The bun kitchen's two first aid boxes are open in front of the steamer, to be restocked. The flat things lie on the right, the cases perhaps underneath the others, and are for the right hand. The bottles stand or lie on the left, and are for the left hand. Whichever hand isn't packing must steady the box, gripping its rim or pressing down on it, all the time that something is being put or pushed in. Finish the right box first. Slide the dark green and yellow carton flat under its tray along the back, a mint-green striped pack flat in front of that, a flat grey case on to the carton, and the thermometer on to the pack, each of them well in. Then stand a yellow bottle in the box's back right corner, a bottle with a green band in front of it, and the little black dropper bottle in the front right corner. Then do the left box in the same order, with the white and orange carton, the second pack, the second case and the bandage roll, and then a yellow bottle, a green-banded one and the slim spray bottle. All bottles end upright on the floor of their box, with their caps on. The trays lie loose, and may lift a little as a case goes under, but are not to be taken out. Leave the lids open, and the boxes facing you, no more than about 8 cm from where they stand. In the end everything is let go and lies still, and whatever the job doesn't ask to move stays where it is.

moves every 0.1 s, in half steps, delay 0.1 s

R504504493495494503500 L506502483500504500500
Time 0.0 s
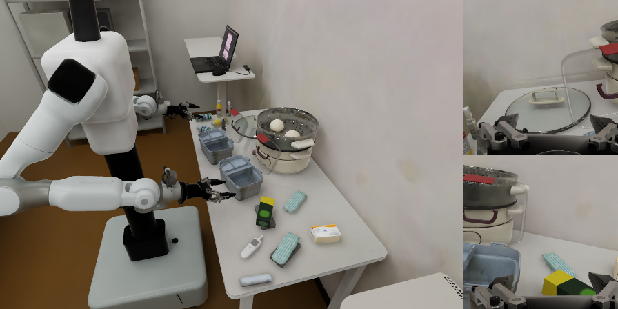C537 R501672422588527539543485411090e350624367 L460661559588527539536518408089e309620520

R507508485491488504500 L513504468498508500500
R507512471479480503500 L524508440496514499500e508502539
R503522462470476506500 L532508421496518499500e512506548
R496526452459472507500 L540512396494524499482
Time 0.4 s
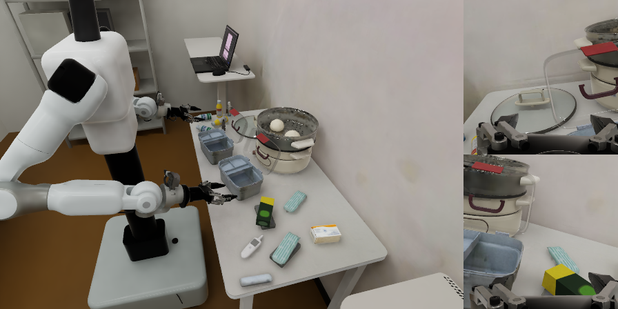C537 R502674419583533545553479418089e354621359 L463662551590528533529517406089e310621524

R491528451453468508500 L544514385494528499482
R493524451453468510495 L546516379494530499464
R494522454452468512495 L548516380495528497473
R506514462457468517494 L548518378492528498460
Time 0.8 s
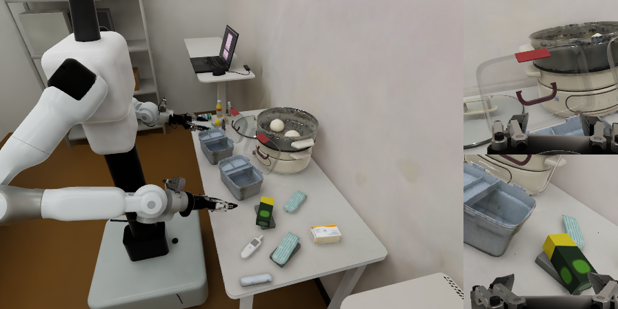C537 R500680410571551548568463437088e363613346 L471664531595527516513513402065e314625529

R517510469462468522500 L546518377492528498472e551542518
R543498481480474524495 L546514379494528499466e558544517
R560494487492482527500 L546516377496530499478
R570492491500488527500 L548516378495530497483
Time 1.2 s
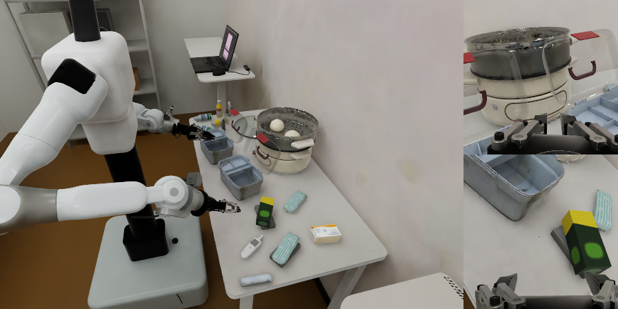C537 R501683404550573547586465462082e382603333 L480668505596526495493508401018e324634531

R571488495505490524500 L548516378494528499494
R571490494513494517500 L548516380494528499500
R572492492520498513500 L548514380494528499500
R568498489522500511500 L543518391494526499500e583536504
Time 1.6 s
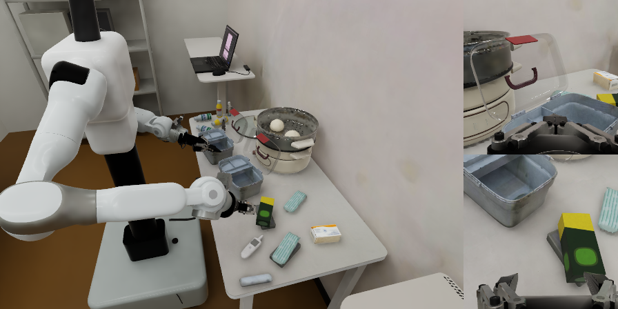C537 R514683404531577556594486468080e408601330 L491671477593524471470503405000e340644530

R568500489523500509500 L539516398494524499500e582530508
R565506486521496507500 L531514417497520497500
R563510484517494506500 L526510430498516498500
R551510483509494506500 L519520459500508500500
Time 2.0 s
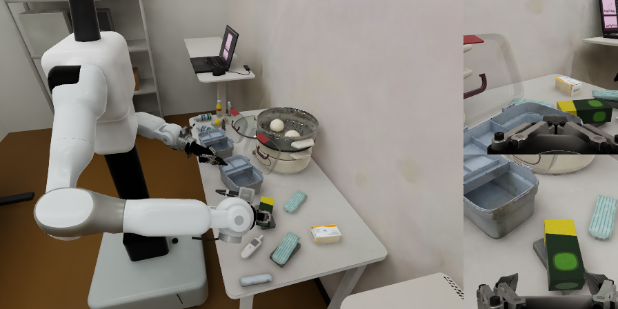C537 R524685402523570567595498470080e419608336 L499673458587522456455500411000e354649530

R538506488503492505500 L516528485e534506514
R522500495 L510528494e528502523
R513498499 L507522495
L503510497
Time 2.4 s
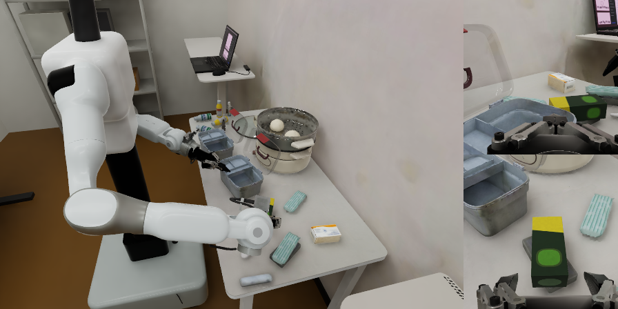C537 R530686399518569570597501474080e428612341 L501678454586522455453501412000e360650531

Re503492495 L502504498
Re503490495 L500498498
hold
hold
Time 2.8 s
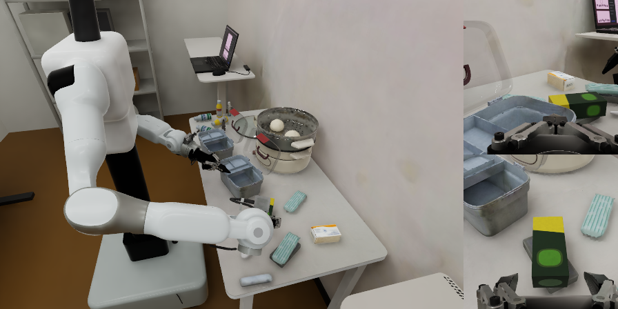C537 R530686400517569570597501475080e428611340 L502679454586522454453501412000e361651531

hold
hold
hold
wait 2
R504510511 L502510500
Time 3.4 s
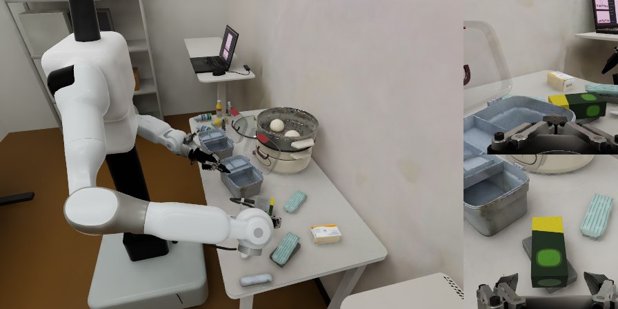C537 R530686399518569570597501474080e428611340 L501679454586522454453501412000e361651531

R506520520 L502522500
R506538536 L502530502
R507550543498500500500 L500528502e514500518
R504548544 L502520500e517498522
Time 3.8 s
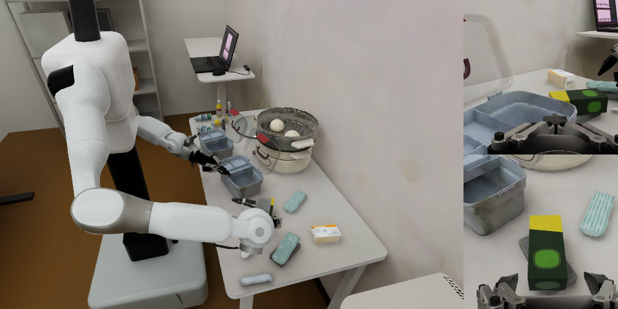C537 R532691403518570569597500474080e430614343 L502682454586521455453500412000e361651531

R505540540 L500516502
R504530528 L500510500
R503520521 L500510502
R502510511502500500462 L502508502
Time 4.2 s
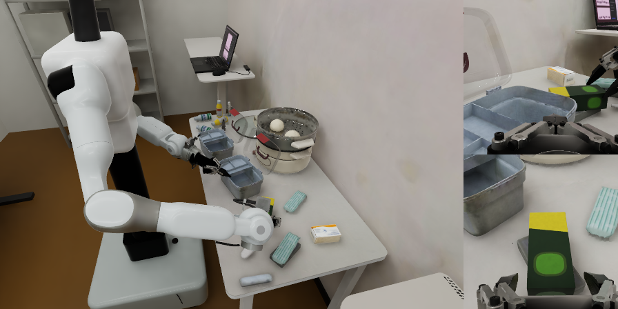C537 R533698409518570569597500474080e432618347 L502685454586521454453500412000e364651534

R501504506500500500462 L502508502e513498517
R500502502500500500473 L500506502e511498517
R500502502500500500487 L498506502
R498502502500500500487 L498504502
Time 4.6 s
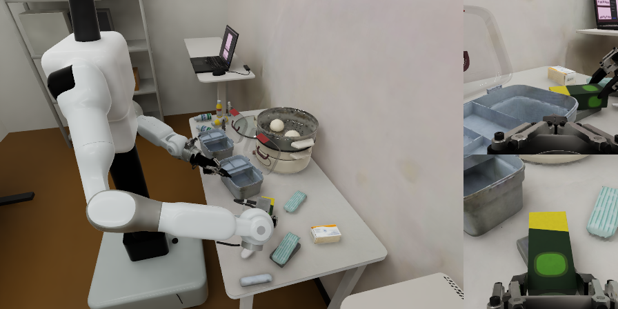C537 R533699410518570569597500474056e432619348 L502685454586521454453500412000e365650535

R498502502500500500487 L500504502
L500504502
L500504502
L500504502
L500504502
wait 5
R500484502498494502490
R500466502494490501490
R504434501488484497490 L500504500
R510408502484478496490 L500504500
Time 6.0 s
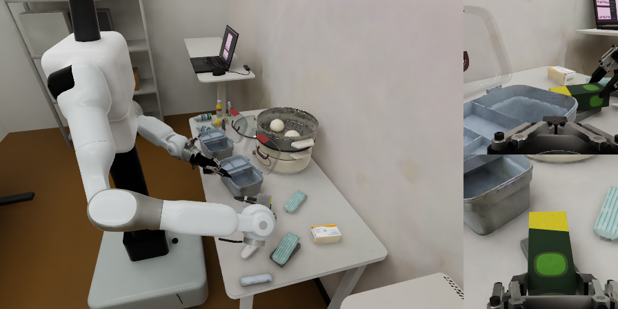C537 R531697411513572568598501479056e434617347 L502685454586521454453500412000e365650536

R513388515479470493490 L500504500e509498514
R512376529475466492490 L498504500e511498515
R509388543475466492490e565440502 L498504500
R509404549476468490490e566440509 L498504500
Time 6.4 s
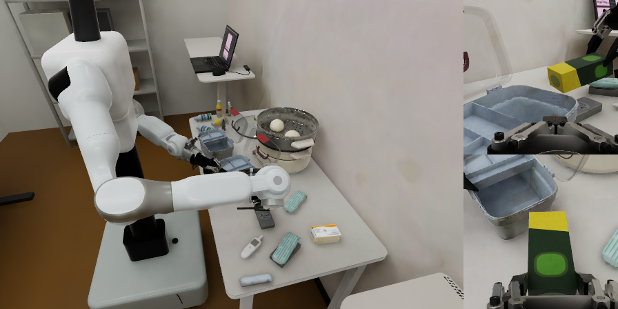C537 R530680413502581558600500497056e441610346 L503685454586521454453501412000e366650537

R503428542475472492490 L498504500
R502440544477476491490 L498504500
R499458549479478491490 L498504500
R496466552479478491490e551444518 L498504500
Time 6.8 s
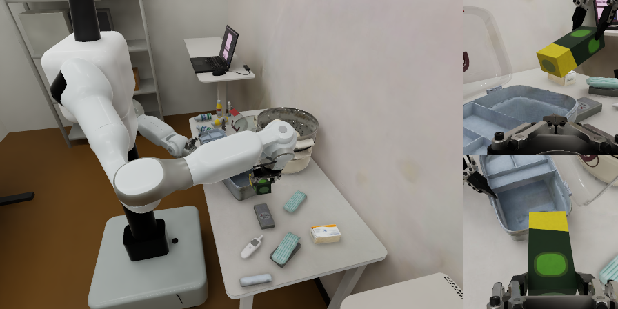C537 R530666422495591540598497519056e453601350 L503685454586521454453501412000e367650537

R494474546475478492490e553434520 L498504500e509496514
R494476544474478490490 L498504500e511496517
R495480548472478489490 L498504500
R492486554472478489490e559434546 L498504500
